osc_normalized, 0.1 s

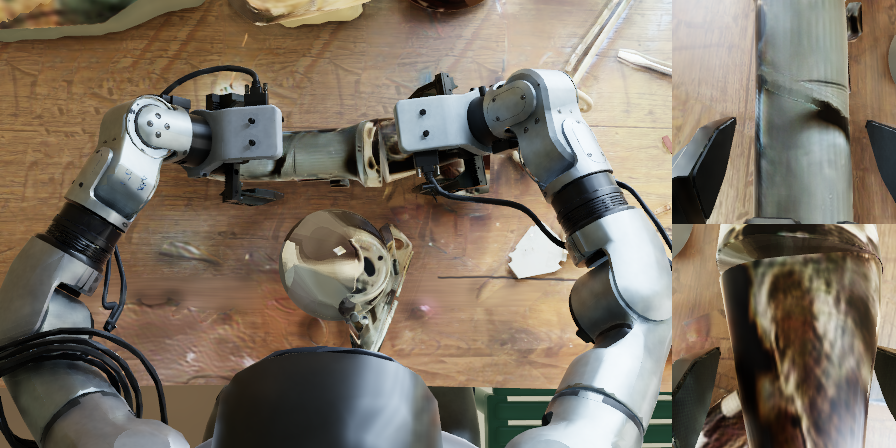R 306 -77 30, -9 55 -83, 99 14 -2, 81. L 292 72 35, 1 -67 -75, -100 -2 1, 77. Camera 135 11 865, 11 -1 -99, 2 -100 1

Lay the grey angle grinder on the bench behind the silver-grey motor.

[0.002, -0.008, 0.018, 0.000, 0.000, 0.000, -1.00, 0.000, 0.013, 0.016, 0.000, 0.000, 0.000, -0.91]
